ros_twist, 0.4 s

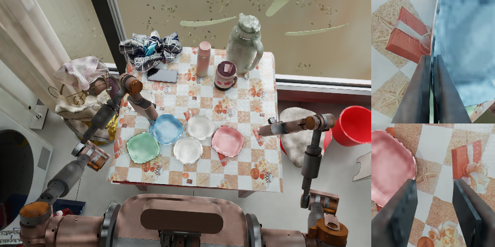R 472 -338 131, 20 33 -92, 27 -92 -27, 29. L 513 174 68, -23 -31 -92, -53 -75 39, 2. Camera 6 -1 1299, 38 1 -92, 6 -100 1

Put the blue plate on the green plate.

right_twist: {linear: {x: 0.026, y: 0.062, z: -0.048}, angular: {x: 0.09, y: 0.62, z: 0.24}}
right_gripper: {position: 0.029}
left_twist: {linear: {x: -0.143, y: 0.151, z: 0.114}, angular: {x: -0.02, y: 0.01, z: -0.81}}
left_gripper: {position: 0.000}
